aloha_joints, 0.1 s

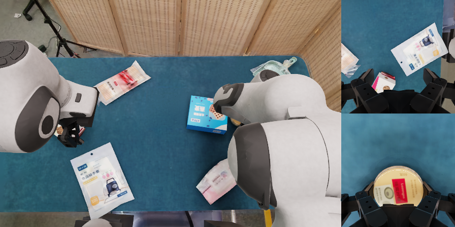R joints 22 28 -22 -133 27 157 16, 505 -284 13, 0 0 -100, -99 -10 0, 74. L joints 0 -40 1 -154 1 113 46, 329 259 307, -2 0 -100, -100 0 2, 85. Camera 140 -8 904, 38 3 -92, 7 -100 0
[0.008, -0.696, 0.014, -2.693, 0.013, 1.980, 0.801, 1.00, 0.383, 0.494, -0.389, -2.325, 0.478, 2.742, 0.273, 0.87]

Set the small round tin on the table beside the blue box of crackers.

[0.008, -0.696, 0.014, -2.693, 0.013, 1.980, 0.801, 1.00, 0.383, 0.511, -0.389, -2.300, 0.486, 2.734, 0.299, 0.40]
